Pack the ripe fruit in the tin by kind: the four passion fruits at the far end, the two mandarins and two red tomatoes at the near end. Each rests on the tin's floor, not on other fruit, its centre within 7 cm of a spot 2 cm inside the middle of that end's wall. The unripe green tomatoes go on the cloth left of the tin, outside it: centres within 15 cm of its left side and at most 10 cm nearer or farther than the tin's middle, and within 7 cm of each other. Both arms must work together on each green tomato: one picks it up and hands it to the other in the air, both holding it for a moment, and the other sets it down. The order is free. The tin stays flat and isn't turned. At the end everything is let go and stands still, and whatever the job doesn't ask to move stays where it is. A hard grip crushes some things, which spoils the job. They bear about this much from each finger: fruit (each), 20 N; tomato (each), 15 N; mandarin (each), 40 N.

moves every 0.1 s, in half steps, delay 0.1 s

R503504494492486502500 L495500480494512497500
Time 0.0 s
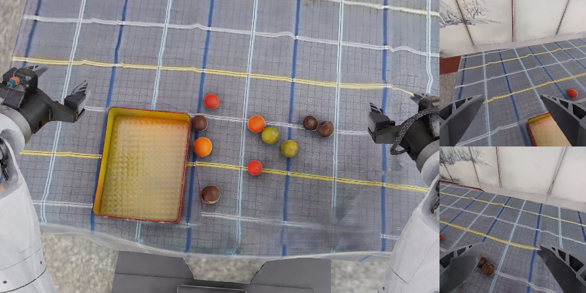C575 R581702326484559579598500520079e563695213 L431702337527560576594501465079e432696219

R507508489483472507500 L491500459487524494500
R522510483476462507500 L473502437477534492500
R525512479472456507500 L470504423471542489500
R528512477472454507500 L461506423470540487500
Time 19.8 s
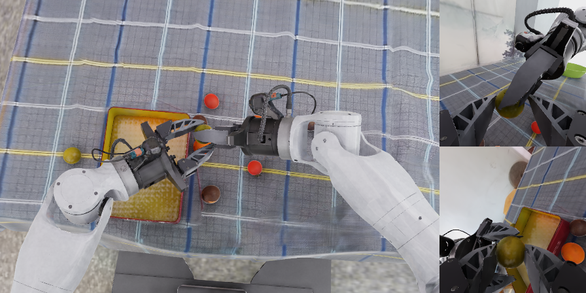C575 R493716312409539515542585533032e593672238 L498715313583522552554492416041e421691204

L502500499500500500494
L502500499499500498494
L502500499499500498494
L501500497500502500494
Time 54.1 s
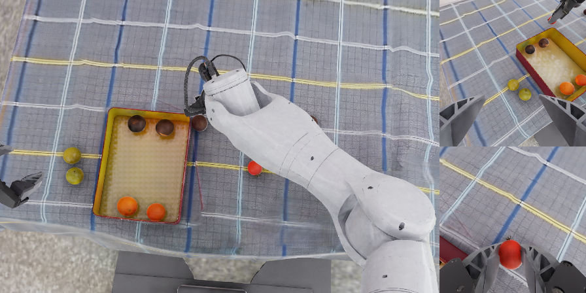C575 R498747343483591537591500542027e563667266 L412716298534582546580500441075e393662189

R496442505
R495478503e507488508
Re503490505
R502498503
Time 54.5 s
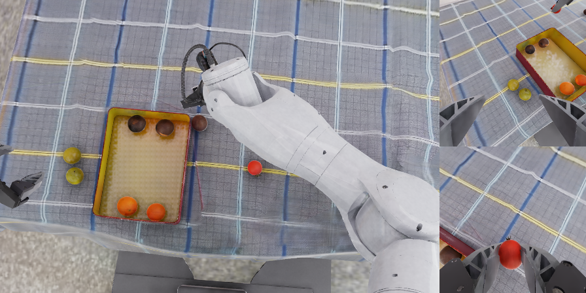C575 R497738343482591538591500542027e565665267 L412716298534582546580500441075e393662189

R499496503
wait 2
R485498474500496500500
R471498450498494501500
R447500411498486501500
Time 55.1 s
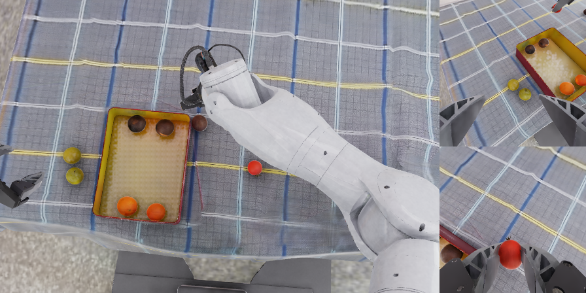C575 R496737341482591539590499544027e566665267 L412716298534582546580500441075e393662189

R436500387498480501500
R426502370499474503500e511512487
R428504369498474501500e505506493
R431502371499472498500
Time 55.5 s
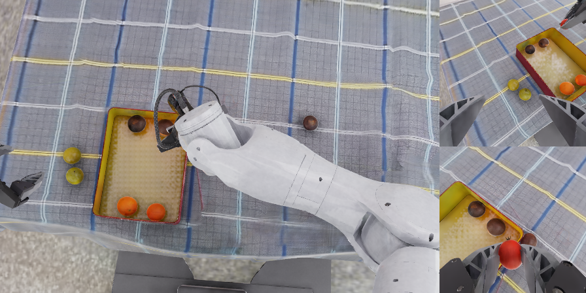C575 R482737316476591535582499557027e568669263 L412716298534582546580500441075e393662189

R428498373500474500500
R432532380498476501500
R440564394497480502500
R467578434496488500500
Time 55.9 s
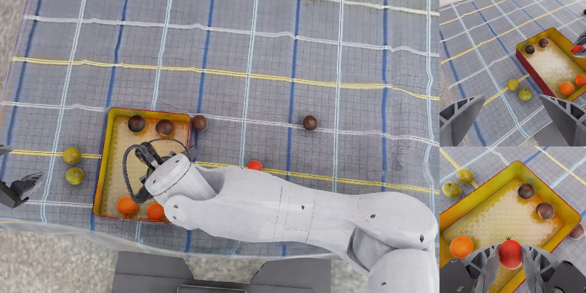C575 R470740297471590532573499569027e565672261 L412716298534582546580500441075e393662189

R489578469e484510496
R504558495e489502501
R503540498
R500520500502500499515
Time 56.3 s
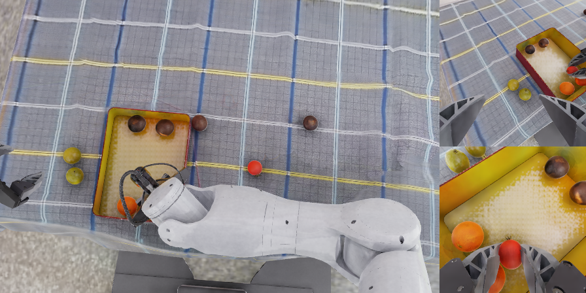C575 R467753291470591530570500571027e562675259 L412716298534582546580500441075e393662189

R501512497500500500515
R501506497500500500509
R502504499
R502504499
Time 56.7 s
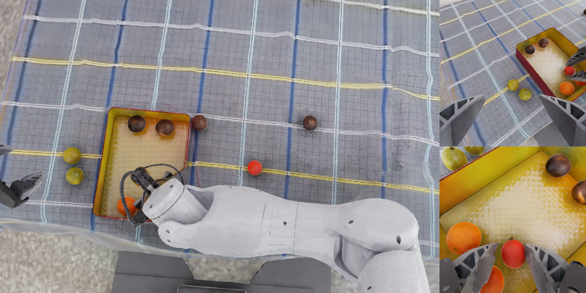C575 R467754291470590530570500571040e561675259 L412716298534582546580500441075e393662189

R501504497
R501504497
hold
hold
hold
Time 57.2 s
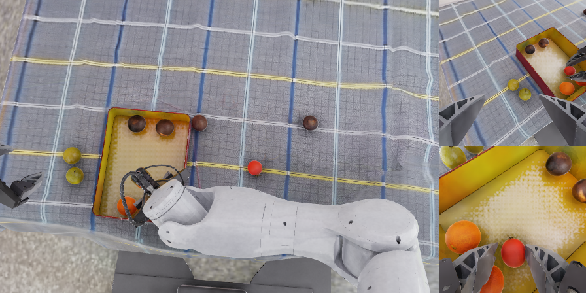C575 R467754290470591530570500571040e562675259 L412716298534582546580500441075e393662189

hold
R500472500
R500446500
R523414512501500502510
R552398526501502502510
R589432544504506502506
